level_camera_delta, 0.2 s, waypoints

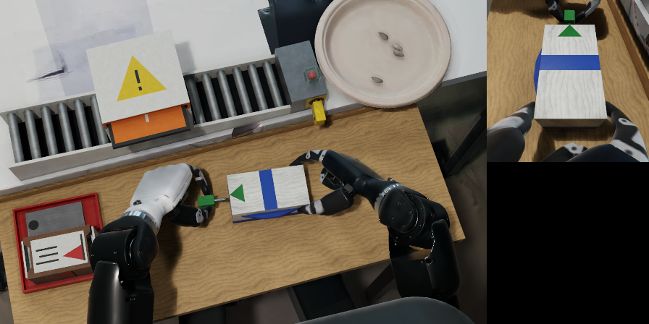R 82 1133 337, -76 64 -12, -15 1 99, 62, tips -17 72 179, -18 150 188, -23 86 125, -40 84 125, -57 84 117. L -54 1147 319, 70 72 -2, -3 6 100, 15, tips 21 101 168, 22 143 173, 26 105 118, 46 107 114, 62 108 107. Camera 1121, 0 95 32, 100 0 0

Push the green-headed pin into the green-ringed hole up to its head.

R500502498500499500455t500500500i500500500 L508500501500500500485t500499500i500500500
